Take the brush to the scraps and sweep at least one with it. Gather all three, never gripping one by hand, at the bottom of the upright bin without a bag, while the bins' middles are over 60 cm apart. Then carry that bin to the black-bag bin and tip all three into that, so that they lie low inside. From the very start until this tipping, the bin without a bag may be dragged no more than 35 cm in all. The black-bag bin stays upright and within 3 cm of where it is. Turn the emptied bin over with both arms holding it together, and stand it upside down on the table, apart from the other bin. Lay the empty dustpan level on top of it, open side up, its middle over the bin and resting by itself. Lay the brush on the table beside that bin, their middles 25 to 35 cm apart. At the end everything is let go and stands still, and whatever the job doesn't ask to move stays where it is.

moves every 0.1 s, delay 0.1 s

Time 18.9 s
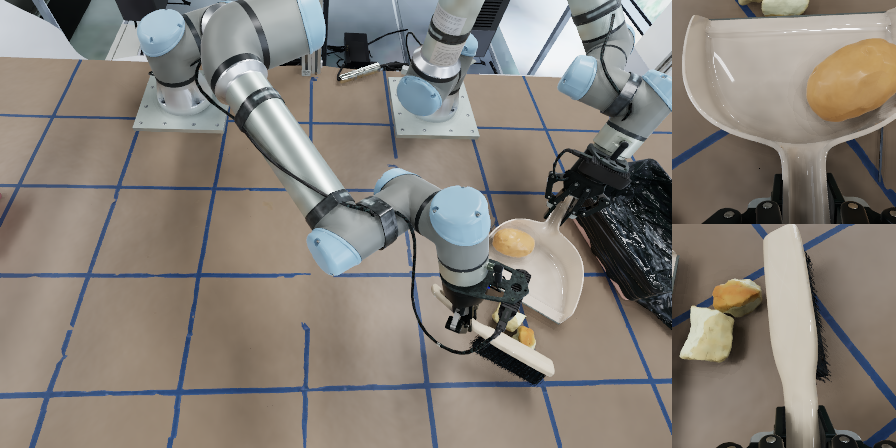C560 R574677297535591477445500416024 L635677357475589462416499554031

R518529520 L500521497503499497490
R524517534 L500511498
R528511543 L500505499
R530505547 L500502499
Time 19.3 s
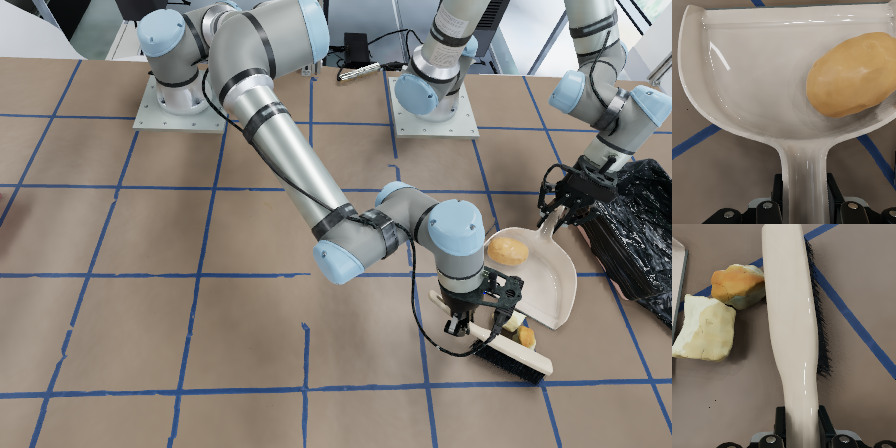C560 R578688299535591478446500416024 L635685355478591465415500553031

R531499548
R532497549
R532496549
R532495549
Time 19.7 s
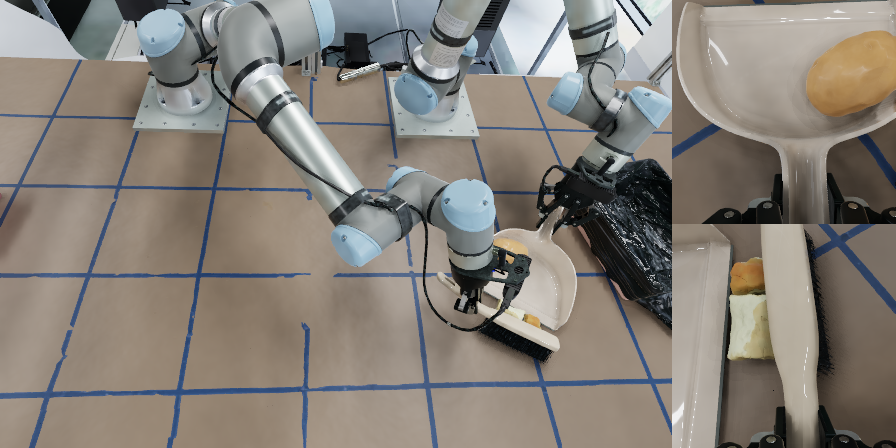C560 R584688311535591478446500416023 L635686355479591465415500553031

R532494548
R529495545
R526497540
R518497527
